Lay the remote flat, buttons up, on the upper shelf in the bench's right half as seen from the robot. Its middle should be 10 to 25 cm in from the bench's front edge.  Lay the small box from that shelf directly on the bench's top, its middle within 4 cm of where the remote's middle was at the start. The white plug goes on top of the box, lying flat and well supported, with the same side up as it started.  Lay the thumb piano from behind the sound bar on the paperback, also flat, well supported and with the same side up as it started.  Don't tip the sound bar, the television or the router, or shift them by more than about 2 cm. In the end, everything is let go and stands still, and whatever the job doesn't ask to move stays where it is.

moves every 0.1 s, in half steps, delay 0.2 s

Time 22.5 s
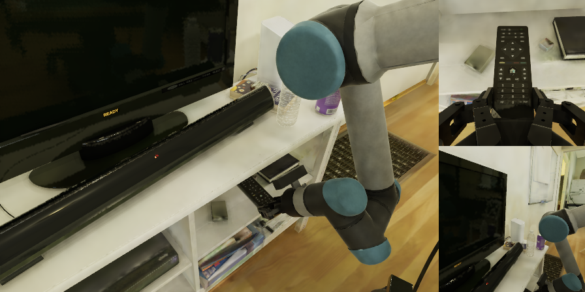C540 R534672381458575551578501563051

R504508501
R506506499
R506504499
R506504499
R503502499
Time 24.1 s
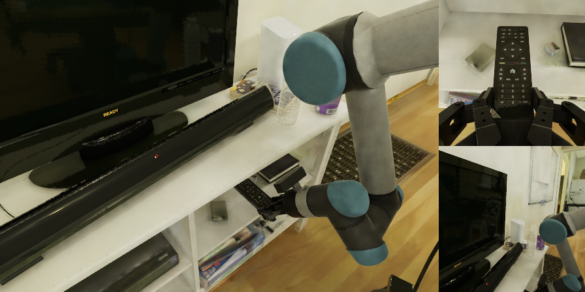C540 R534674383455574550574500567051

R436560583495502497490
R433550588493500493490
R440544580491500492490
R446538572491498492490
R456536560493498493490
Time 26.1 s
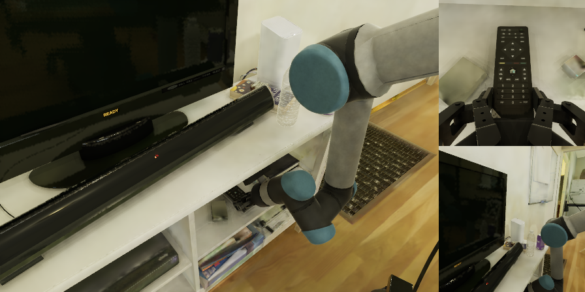C540 R518692402458578546574500567051

hold
hold
hold
R500498500500500500517
R500498500500500500517
R500498500500500500517
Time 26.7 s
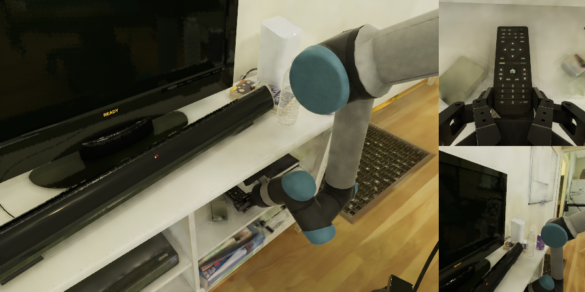C540 R518692402458578546574500567051

R500496500500500500517
R508480491500500500516
R514464483
R511442462503508502500
R504426443507516504500
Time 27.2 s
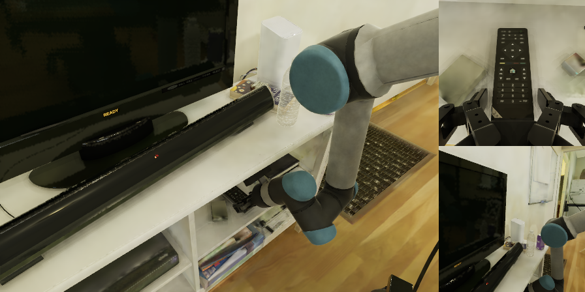C540 R519691401458578546574500567068

R477422415515534510500
R449424392522550514500
R423438385525558516500
R402452383528564516500
R406466400525556514500
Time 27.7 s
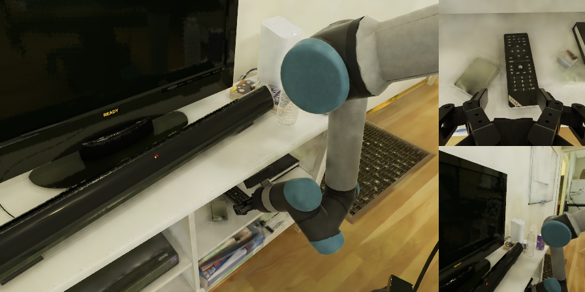C540 R517682390464574556583499555068

R411474417521548512500
R435480443516532508500
R454486465510520507500
R470490480507510504500
R481492490505504503500
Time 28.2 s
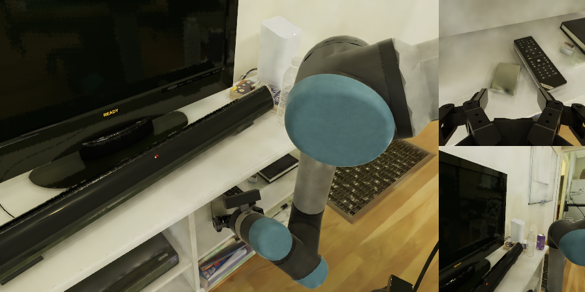C540 R507679378476566571594499533068

R486494496
R489494498
R494496498
hold
hold
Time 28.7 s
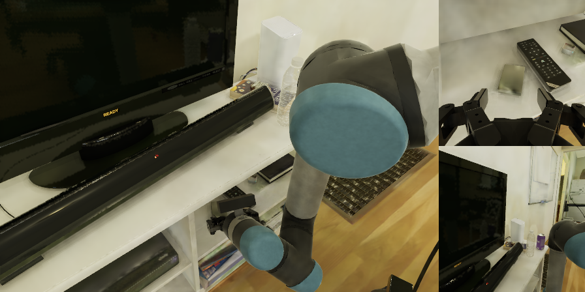C540 R503677376477564573595500530068

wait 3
R493512517496506499500
R485524533494514498500
R478538555489522498500
R476550570488530497500
R480556571489528498500
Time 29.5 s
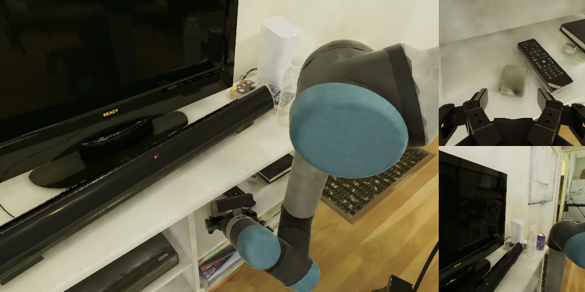C540 R502679378479565573596500528068

R487558568489526498500
R492554557492518497500
R498550547494514498500
R500542536496508499500
R503538528
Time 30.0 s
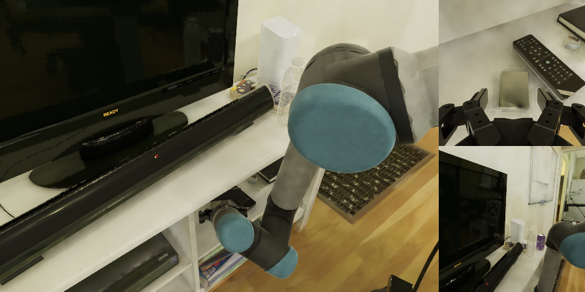C540 R499686388489569572599500515068

R502532523
R502528518
R503524514
R504520512
R504516508501500498493
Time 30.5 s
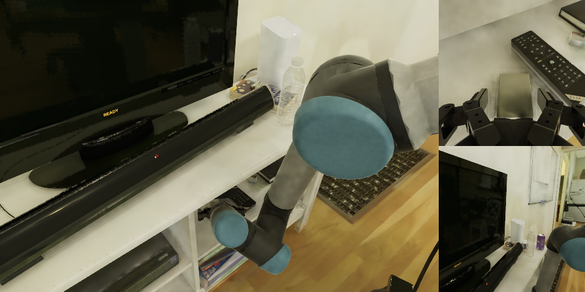C540 R498690391490570571599501513068

R506512506501500498493
R505510503501500498488
R506506502501500498488
R506504502498502499489
R507502500498502499492
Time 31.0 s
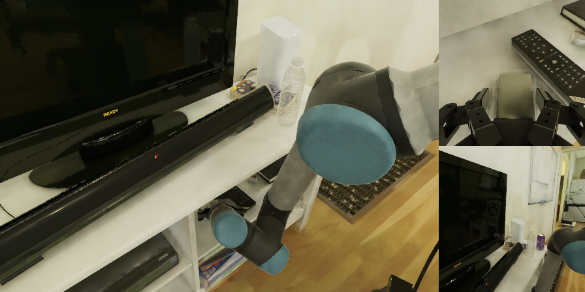C540 R498692392490569571599500514061

R506500502498502499472
R504498501500500500474
R499494502500500500476
R496494502500500500477
R496494502500500500484
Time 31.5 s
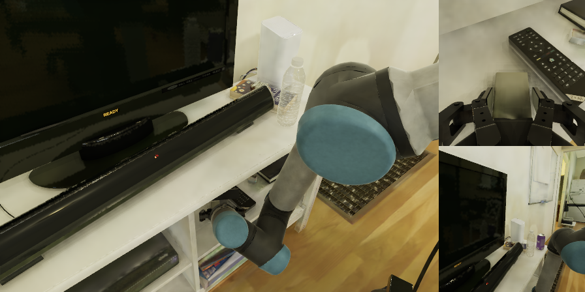C540 R499693392491570571599500513046

R496494502500500500484
R496494502500500500484
R496494502
R496496502
R496496502
hold
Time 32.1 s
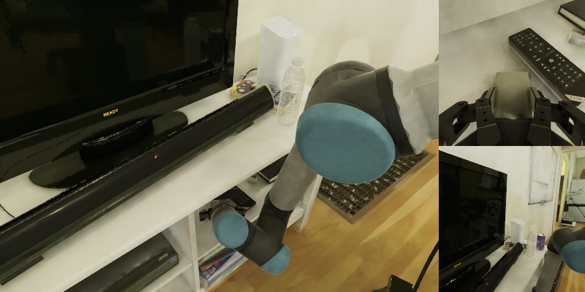C540 R499692392491570571599499513046

hold
hold
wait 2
R504482483
R506462468
R517454430502492501490
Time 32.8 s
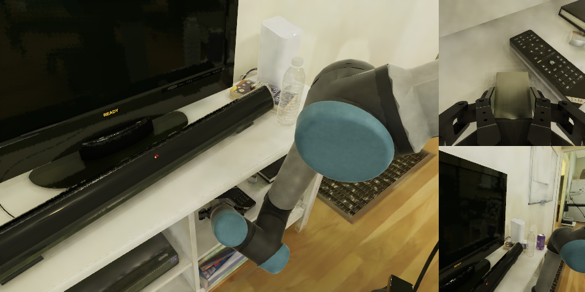C540 R499692393491570571599499513046

R525450397502484501490
R543452358502472501490
R559458330499462502490
R576436325489458498490
R592416331480456494490
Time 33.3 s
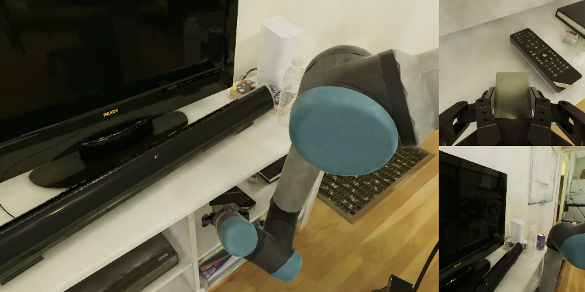C540 R502685379486569571598500520046

R604382356469460489490
R610354381458464484490
R611330410454470482490
R610312434455472480490
R606300467462476482490
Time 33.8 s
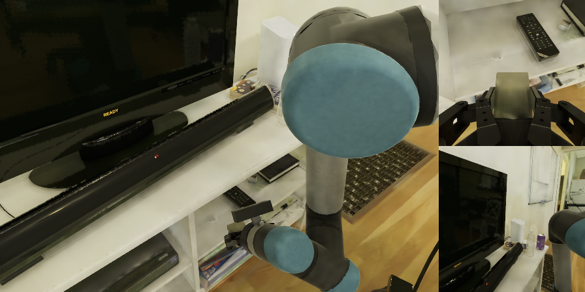C540 R517670357476579556592499540046

R598294493469476485490
R588292522479478491490
R579292544487480494490
R572292562494480498490
R567292573498482499490
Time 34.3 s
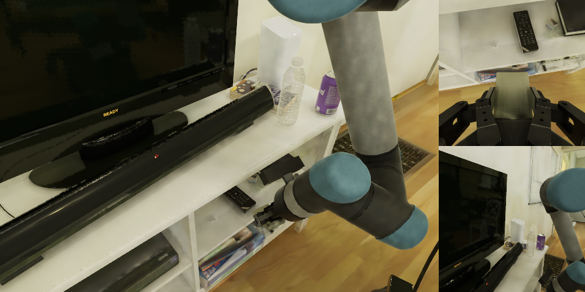C540 R532641355477589539586500551046

R555306584503482502490
R542320592507482504490
R511362610517482514490
R481400624526482519490
R453448630533484526490
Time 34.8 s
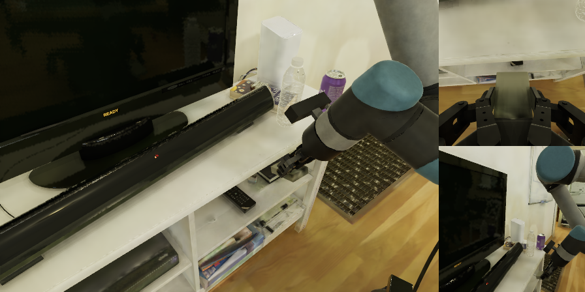C540 R540612368473589537580500559046

R433484631538486530490
R430510617535488530490
R434528600533490526490
R448538576525494521490
R461546556519496515490
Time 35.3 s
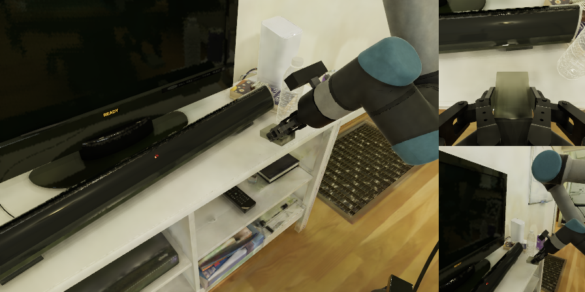C540 R533606385460578547576500565046

R474546536511498509490
R483546522506498506490
R490542512
R493538507
R498532503
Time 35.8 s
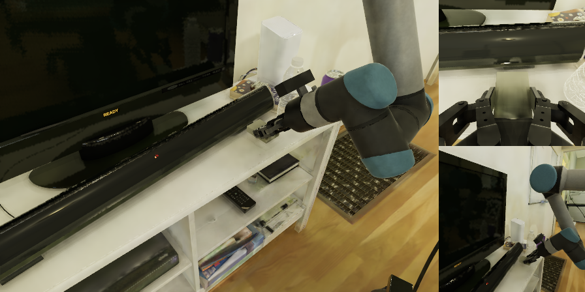C540 R526612394452570553575500567046

R499528502
R501522498
R501516498
R502512497
R502510497
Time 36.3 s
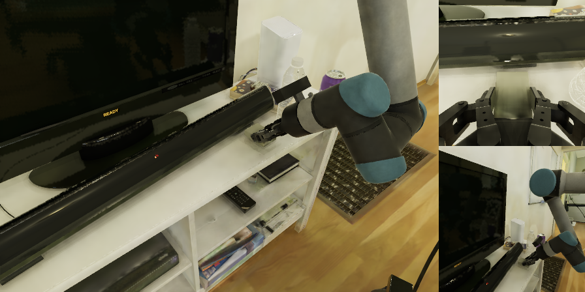C540 R526615394452569553574500567046

R502508497
R502508497
R502508497
R502506497
hold
hold
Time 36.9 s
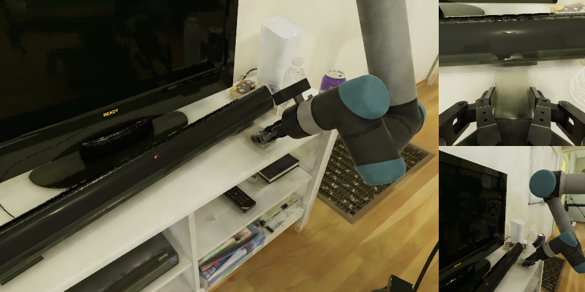C540 R526616394452570553574500567046

hold
hold
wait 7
R499498502502500501520
R499496502502500501520
R499496502500500500520
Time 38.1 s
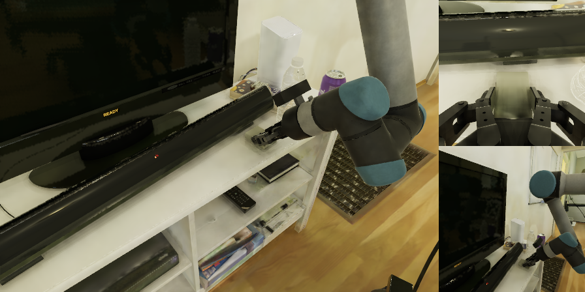C540 R526617394452570553574500567046

R499498502500500500520
R506484494498500499519
R510472488
R527450470494500494500
R540432454491500492500
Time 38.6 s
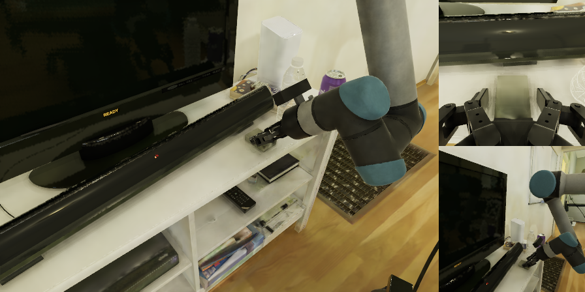C540 R526615394452570553574500567066

R554426440487500487500
R563426429484500485500
R560438434485500486500
R553450441486500488500
R537466458489500491500
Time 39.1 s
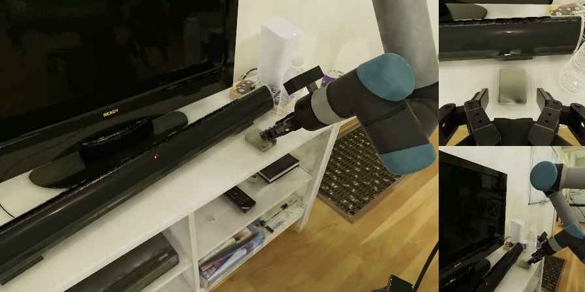C540 R533606386456575549574500567066

R525478473493500496500
R513488484
R505494492
R502496497
hold
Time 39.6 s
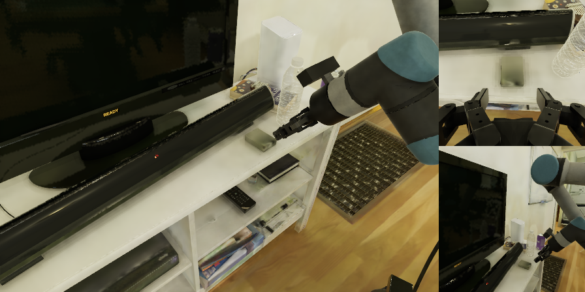C540 R538602381458579546574500567066

hold
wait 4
R508524496494504494500
R517546489490506489500
R531590482480512482490
R542628473474518478490
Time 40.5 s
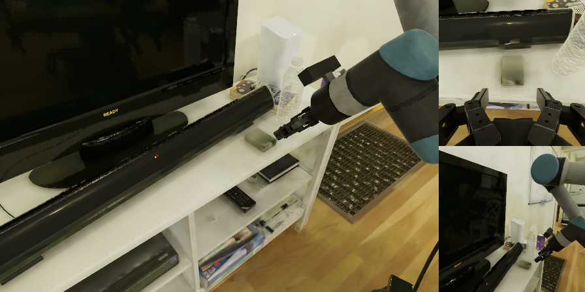C540 R538602381459580545575500566066

R546666470474524478486
R546692470474528481486
R538708475484532487491
R531718482493532493500
R523722487501534498500
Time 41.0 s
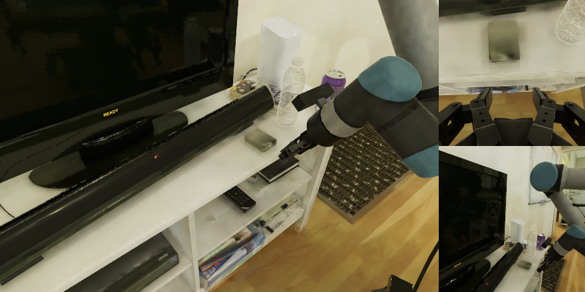C540 R544624378472588539582501558054

R517724489506534502500
R513726492509536504500
R512726493511536505500
R503712507517538507500
R496698521522542507500
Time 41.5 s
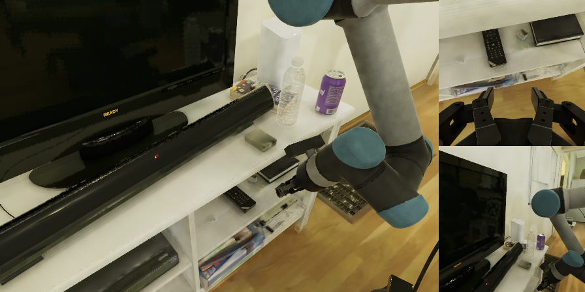C540 R546656377479587544591500542052

R476656551533546508500
R458618578542552509500
R438564612552556508500
R421522639562560507500
R413492651564558504500
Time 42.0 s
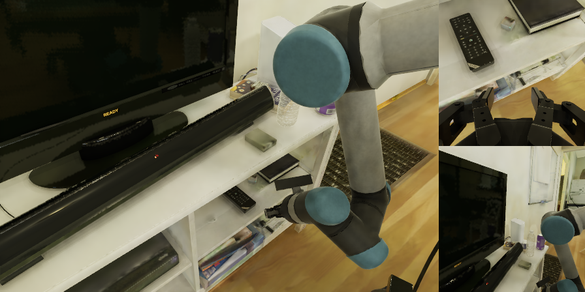C540 R542680385488578561598500519052

R408474655567558501500
R420470632556548499500
R434470608548540496500
R457478570531526496500
R476488540519516496500
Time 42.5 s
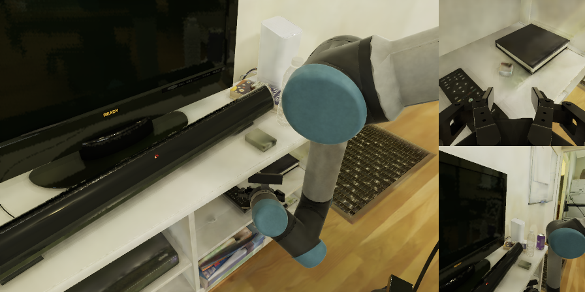C540 R529678407509555583599500489052

R490496519511508498500
R498502506504504498500
R501504498
R503506495
R503506495
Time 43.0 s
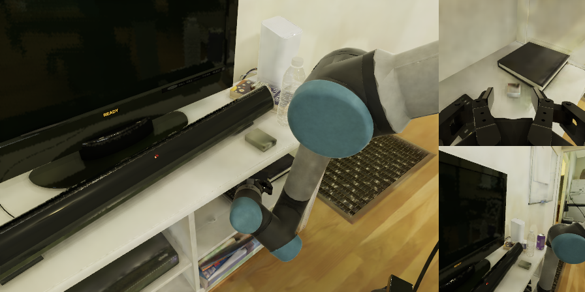C540 R525676413515547587598501482052

R503504495
R502502497
hold
hold
hold
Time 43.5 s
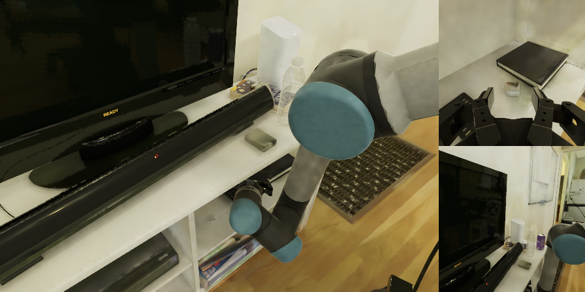C540 R526677412516547587598500482052

R502512518499498502500
R505524537497496501500
R509538559493496503500
R513548575489498502500
R514552576489500502500
R515552572490502501500
R513548561492502502500
R510544550
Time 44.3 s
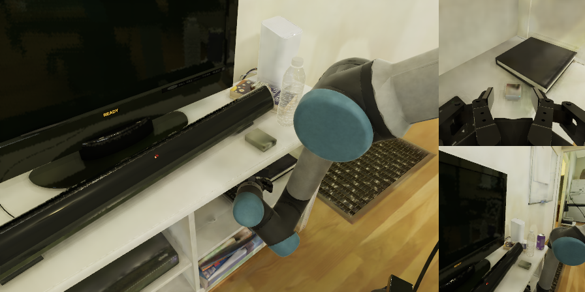C540 R527683420514551585599500484052

R507538540
R507532533
R504526527
R505522522
R502518518
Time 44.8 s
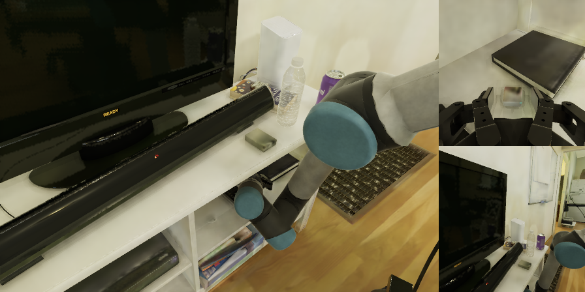C540 R529690427514553583599500483052

R502516516
R501510513500500500489
R501508510500500500489
R500504507500500500484
R501500506500500500484
